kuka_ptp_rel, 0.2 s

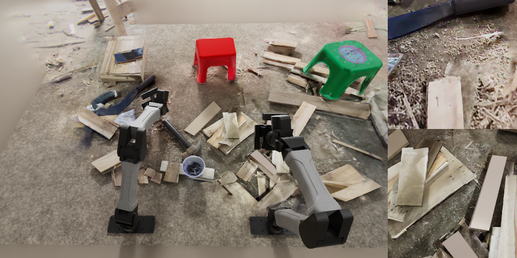R joints 7 69 64 -44 3 6, 298 -273 177, 65 2 -76, 2 -100 -2, 74. L joints -12 137 111 -26 -33 -35, 577 257 37, 62 43 -65, 58 -82 1, 67. Camera -154 13 986, 55 2 -83, 1 -100 -2

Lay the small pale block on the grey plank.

L: PTP_REL {A1 0.07, A2 -0.14, A3 -0.03, A4 -0.04, A5 0.18, A6 -0.07}
L: GRIP(67.6)
